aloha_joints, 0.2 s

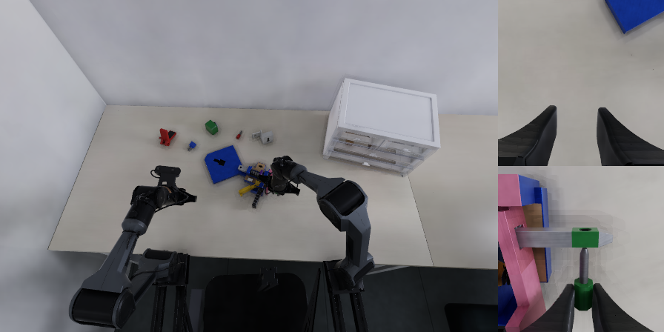R joints 31 115 -70 1 49 58, 288 -74 35, 1 0 -100, -36 -93 0, 12. L joints -8 59 -35 -2 49 4, 215 275 164, 38 -4 -93, -11 -99 0, 29. Camera -93 13 992, 46 2 -89, 3 -100 -1
[-0.138, 1.022, -0.607, -0.031, 0.850, 0.065, 0.30, 0.535, 2.001, -1.228, 0.010, 0.856, 1.012, 0.12]

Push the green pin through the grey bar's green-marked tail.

[-0.138, 1.022, -0.607, -0.031, 0.850, 0.065, 0.30, 0.527, 2.009, -1.240, 0.010, 0.868, 0.992, 0.00]
